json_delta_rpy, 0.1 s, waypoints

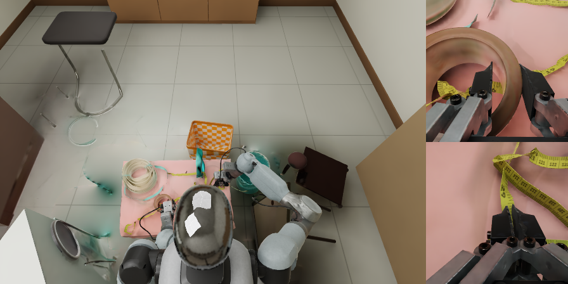R 452 -21 461, -8 55 -83, 99 16 1, 3. L 356 220 488, 81 14 -57, 17 -99 0, 24. Camera -87 -21 1756, 55 0 -84, 1 -100 0

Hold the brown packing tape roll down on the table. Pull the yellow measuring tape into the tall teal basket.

{"right": {"position": {"x": 6.4, "y": -33.8, "z": 29.3}, "rotation": {"roll": 7.8, "pitch": -1.4, "yaw": 2.9}, "grip": 0.00}, "left": {"position": {"x": 8.3, "y": -0.1, "z": 11.0}, "rotation": {"roll": 0.2, "pitch": -0.9, "yaw": 0.2}, "grip": 0.00}}
